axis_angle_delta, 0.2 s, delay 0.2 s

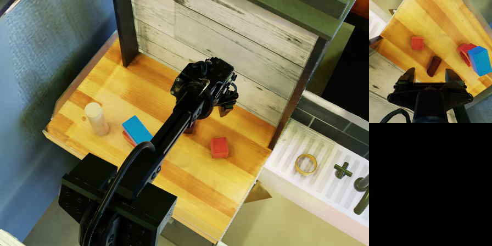R 388 72 119, 4 13 -99, -72 70 6, 56. Camera 98 -93 843, 32 23 -92, 58 -82 0

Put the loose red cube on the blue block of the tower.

position: -0.2 -2.7 -3.1; rotation: -0.84 0.34 -0.42 4.4
